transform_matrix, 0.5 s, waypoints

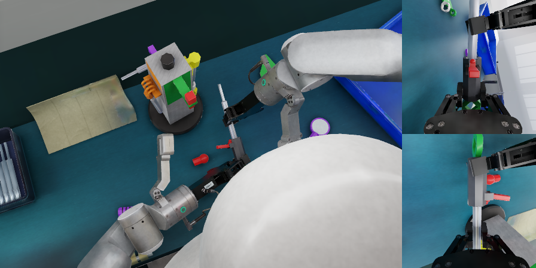R 331 -83 101, 4 45 -89, -7 89 45, 12. L 246 -70 71, 25 -94 -23, -28 -30 91, 24. Camera 86 84 1034, 25 -10 -96, -37 -93 0
right matrix: -0.997 -0.066 0.043 0.331 -0.039 0.890 0.455 -0.083 -0.068 0.452 -0.890 0.101; gripper: 0.012
left matrix: 0.927 -0.281 0.248 0.246 0.162 -0.295 -0.942 -0.070 0.338 0.913 -0.228 0.071; gripper: 0.024

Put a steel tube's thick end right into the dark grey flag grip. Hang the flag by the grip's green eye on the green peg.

right matrix: -0.997 -0.068 0.033 0.320 -0.045 0.887 0.460 -0.081 -0.060 0.457 -0.887 0.098; gripper: 0.000
left matrix: 0.919 -0.285 0.274 0.255 0.156 -0.374 -0.914 -0.069 0.363 0.882 -0.299 0.075; gripper: 0.000
